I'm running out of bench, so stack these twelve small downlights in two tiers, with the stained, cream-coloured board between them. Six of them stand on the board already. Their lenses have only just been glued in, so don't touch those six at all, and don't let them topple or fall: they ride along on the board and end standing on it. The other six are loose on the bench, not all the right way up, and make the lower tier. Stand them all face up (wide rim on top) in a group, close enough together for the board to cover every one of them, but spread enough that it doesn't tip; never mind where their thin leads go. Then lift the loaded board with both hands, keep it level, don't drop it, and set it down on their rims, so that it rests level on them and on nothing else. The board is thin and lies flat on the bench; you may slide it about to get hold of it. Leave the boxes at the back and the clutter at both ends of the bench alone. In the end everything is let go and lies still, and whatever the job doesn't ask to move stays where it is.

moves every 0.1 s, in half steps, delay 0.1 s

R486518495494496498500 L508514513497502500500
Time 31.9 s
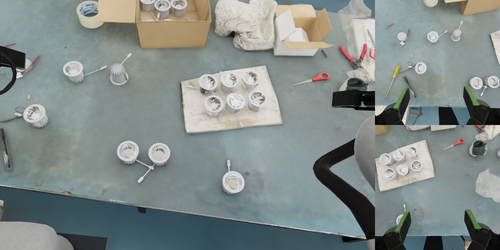C563 R598627325506588546600498491085e570582178 L417625341505587549600498493085e423582190

R474534491488494499500 L516528526494504501500
R445570480475486497500 L535560557488510503500
R422598471464480496500 L551586586483514507500
R405620464456476496500 L566610610477518508500
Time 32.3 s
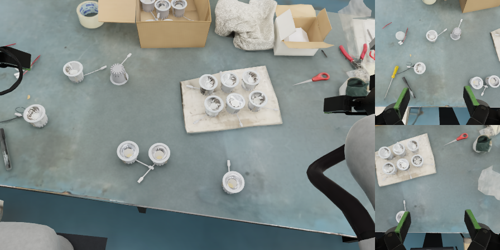C563 R593635323505592539600496497085e571580180 L420630345505589546599499490085e422576197

R397632462452476495500 L572622626473520507500
R392636462449476495500 L574624637470520508500
R392636462448476497500 L573624644470520508500
R392636462446476496500 L575624648470522508500
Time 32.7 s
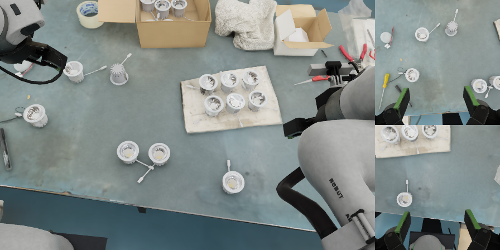C563 R580653318505598521599493510085e575574185 L428646357505594535598502481085e420563218

R392636462446476496500 L577626649471522506500
R391638463445476495500 L577626649471522506500
R389638466446476496500 L577626649472522504500
R393642477451478496500 L579626651474522506500
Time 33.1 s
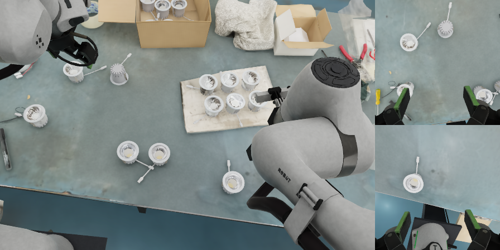C563 R563676309507599493596495527085e577562207 L440667377503598518595503470085e425556257

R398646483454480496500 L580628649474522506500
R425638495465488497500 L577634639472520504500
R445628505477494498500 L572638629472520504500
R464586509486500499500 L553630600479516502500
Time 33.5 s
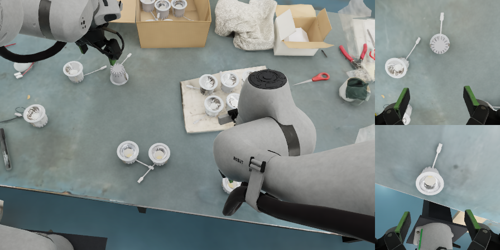C563 R554694305511597477593498537085e574555230 L449684393501600507592502461085e431562284

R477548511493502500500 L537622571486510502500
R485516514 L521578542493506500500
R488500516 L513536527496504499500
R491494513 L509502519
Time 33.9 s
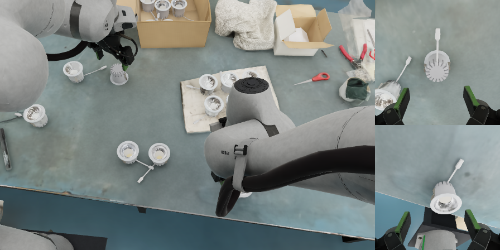C563 R551703305511595472593501537085e571555245 L454704402499600499590501457085e435574303

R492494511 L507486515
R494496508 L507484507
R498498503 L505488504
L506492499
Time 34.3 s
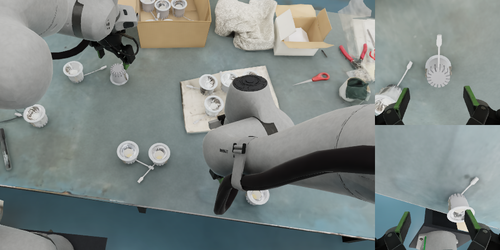C563 R550702306511596473593500537085e571555245 L454703404499600500590501457085e436575305

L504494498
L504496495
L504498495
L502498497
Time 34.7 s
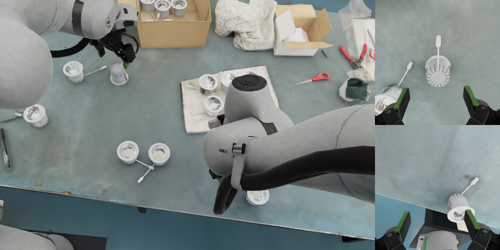C563 R550702306511596473593500536085e571555245 L454702404499600500590500456085e436575305

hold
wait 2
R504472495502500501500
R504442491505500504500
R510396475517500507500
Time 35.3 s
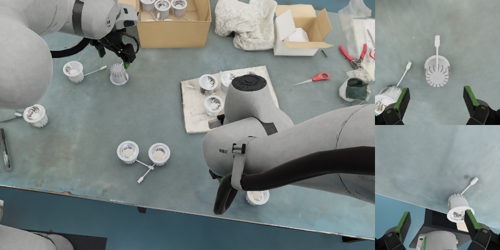C563 R550701306511596473593500537085e572555240 L455702404500600499590500456085e436575305

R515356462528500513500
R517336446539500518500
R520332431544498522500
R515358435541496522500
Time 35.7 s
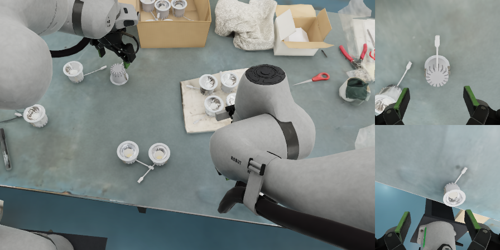C563 R553682303509598483594497535085e577560216 L455702404500600499590500456085e436575304

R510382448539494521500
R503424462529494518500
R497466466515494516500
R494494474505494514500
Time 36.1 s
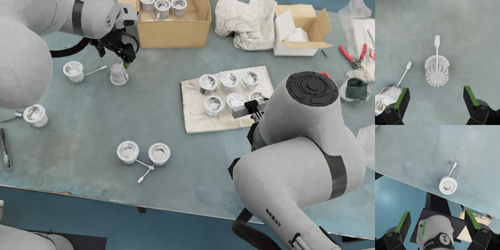C563 R555667299505600500594495534085e585572189 L455702404500600499590500456085e436575304

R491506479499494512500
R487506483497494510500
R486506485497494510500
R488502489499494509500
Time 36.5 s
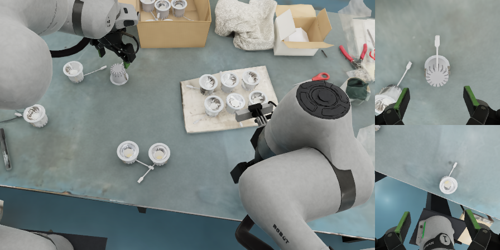C563 R555667298503600501594497535085e586576185 L455702404500600499590500456085e436575304

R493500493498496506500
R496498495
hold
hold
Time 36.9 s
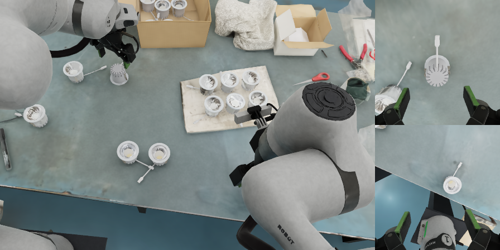C563 R554667297500600500593500537085e587576184 L455702404500600499590500456085e436575304

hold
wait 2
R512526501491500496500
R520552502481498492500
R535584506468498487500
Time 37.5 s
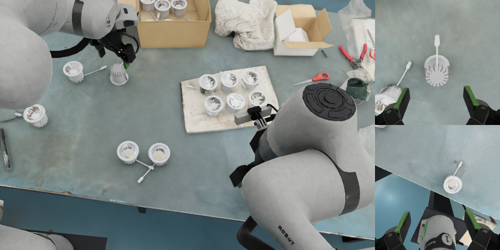C563 R554669296500600499593500537085e587575186 L455702404500600499590500456085e436575304

R544606514460498481500
R551620525456496478500
R552624530452496478500
R550630534449494478500
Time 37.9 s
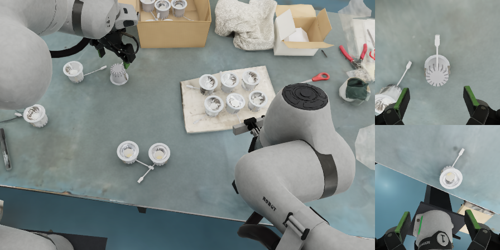C563 R560682293507598482593500537085e581565201 L455702404500600499590500456085e436575304

R547636537449494478500
R537634531460494484500
R524632528469496488500
R514610522481498492500
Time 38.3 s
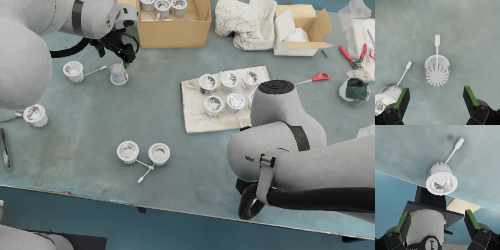C563 R567701294517590459592501540085e574555237 L455702404500600499590500456085e436575304

R507586517492500494500
R504566518
R505554516
R504538518
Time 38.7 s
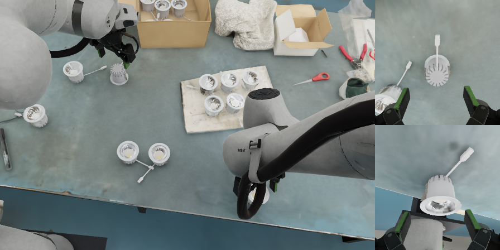C563 R568711294518587455592502540085e572556255 L455702404500600499590500456085e436575304

R504528518
R503520520
R503518520
R503516520
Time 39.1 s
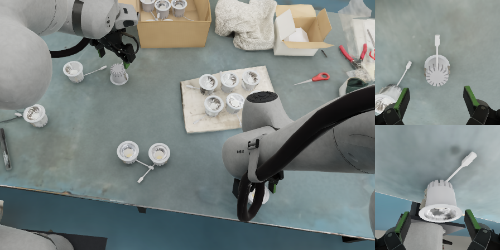C563 R568713294518587455592502540085e572557258 L455702404500600499590500456085e436575304

R504516518
R504516518504500495460
R504516518504500495460
R502516514502500497460
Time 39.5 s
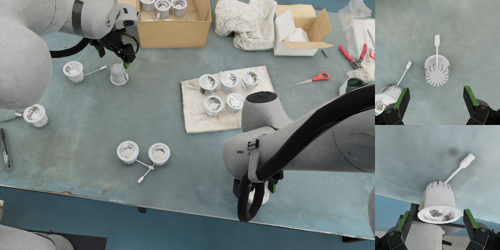C563 R569714295519588456591501540072e572557258 L455702404500600499590500456085e436575304

R499512509501500498460
R498510506501500498460
R498510506500500500460
R498492506500500500460
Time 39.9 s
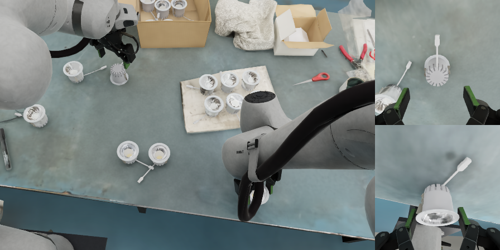C563 R569714295519588456591500540066e572558259 L455702404500600499590500456085e436575304

R498472506
R498430506
R498388503
R464366519500510500490
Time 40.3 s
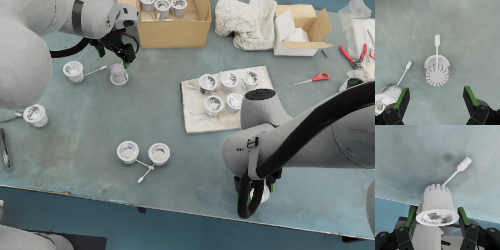C563 R569712297520587456592499540066e572557258 L455702404500600499590500456085e436575304

R428358534502518504490
R386392556502526504490
R359430569499534504490
R342464576495538504490
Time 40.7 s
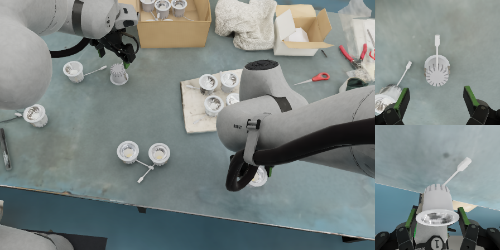C563 R558694307515589458596498529066e571556250 L455702404500600499590500456085e436575304

R335484581490540503490
R335496585488542503490
R332498589488544503490
R331496590488544503490
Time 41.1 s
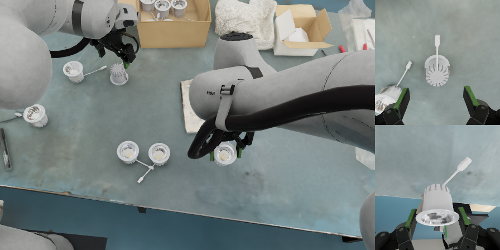C563 R536693321505590457600499507066e568559262 L455702404500600499590500456085e436575304

R330492592488542503490
R330488592488542503490
R330486592488542503490
R330486592488542503490
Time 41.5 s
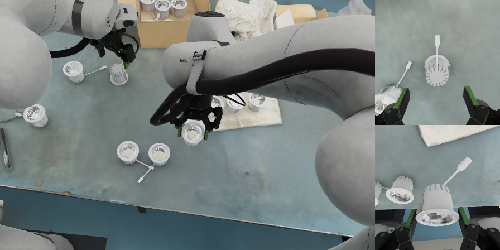C563 R513694337494590457599499485066e563567278 L455702404500600499590500456085e436575304

R328486591489540505490
R336506587489538505490
R344526580489536505490
R386560551489524505490
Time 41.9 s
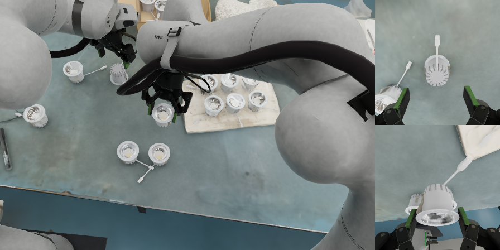C563 R491696352484590459593500464066e557577290 L455702404500600499590500456085e436575304

R426588528490514503490
R455580512492506504490
R469562505495502504490
R476524502
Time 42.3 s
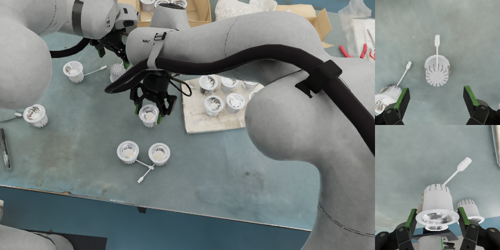C563 R485711355482588456591498458066e553587299 L455702404500600499590500456085e436575304

R479496502
R480480500
R481476499
R481478496
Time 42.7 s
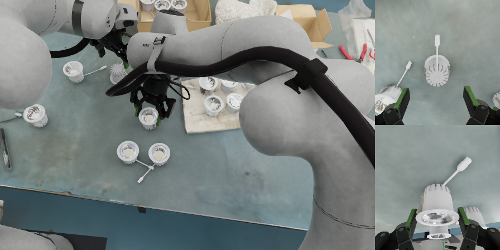C563 R484713356481588456591499458066e552590301 L455702404500600499590500456085e436575304

R486480492
R493484490
R501486491
R507490493
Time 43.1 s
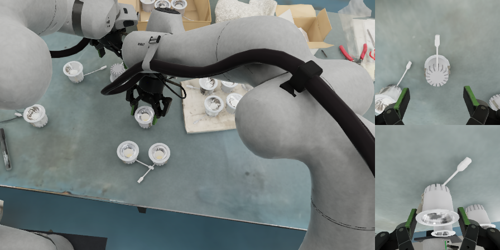C563 R481712356480588457591500458066e551590300 L455702404500600499590500456085e436575304

R509492494
R507496493
R505500494
R502502494
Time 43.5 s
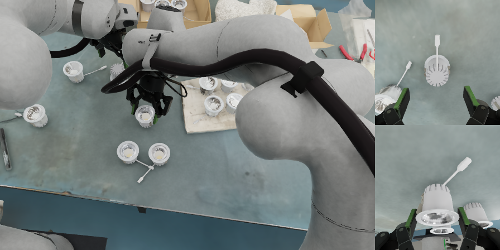C563 R482710356480588456591500459066e551589300 L455702404500600499590500456085e436575304

R502502494
R502502497
hold
hold
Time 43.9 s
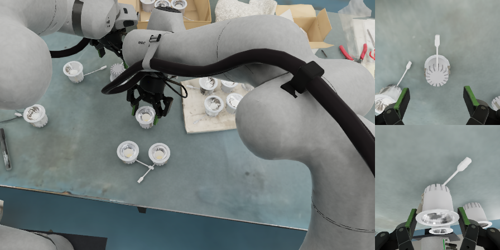C563 R482711355481588456591499459066e551589300 L455702404500600499590500456085e436575304

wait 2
R497508500
R494516501
R493524503
R489530505
R490530507
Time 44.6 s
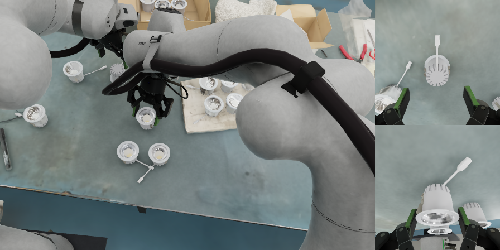C563 R482711354481587455591499459066e551589300 L455702404500600499590500456085e436575304

R489528509
R487524511503502502514
R486522512503502502514
R488520513503502502514
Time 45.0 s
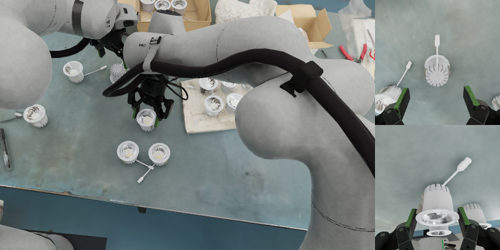C563 R482713354481587455591499459071e551590300 L455702404500600499590500456085e436575304

R489520509503500502508
R490484507
R491446506
R509402509509502514506 L502520501
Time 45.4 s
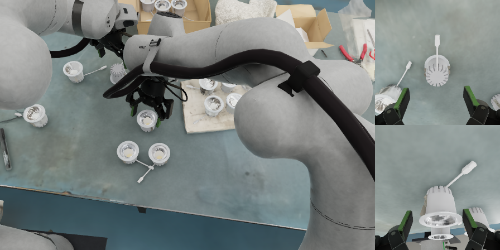C563 R482714355480588456591500459080e551589300 L455702404500600499590500456085e436575304

R530366509516504526506 L504540505
R563372508526506543500 L504564508
R591394504533508553500 L505582511
R607428496537508559500 L505582511
